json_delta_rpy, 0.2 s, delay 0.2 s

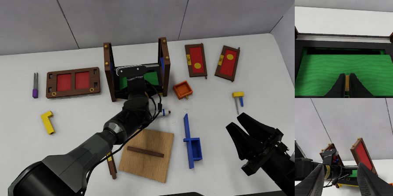R 262 -202 302, 84 55 1, 51 -76 -40, 40. L 476 2 96, 70 -4 -71, 2 -100 8, 4. Camera 156 6 760, 37 -4 -93, -9 -100 1

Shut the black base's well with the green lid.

{"left": {"position": {"x": -0.1, "y": -1.7, "z": -3.6}, "rotation": {"roll": 1.8, "pitch": 0.4, "yaw": 0.0}, "grip": 0.00}}
